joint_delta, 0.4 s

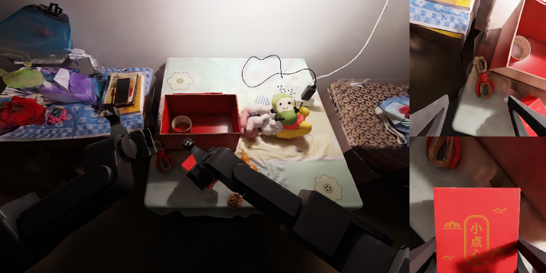R joints -13 11 55 -91 -17 -5 69, 423 30 72, 23 27 -93, 75 -66 0, 74. L joints 11 -35 -49 121 31 74 -63, 453 215 183, 52 3 -85, 30 -94 15, 76. Torso joints 20. Base. Camera 219 26 653, 50 -1 -87, 0 -100 1

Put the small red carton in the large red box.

R500510480352506465609495 L500500500500500500500501
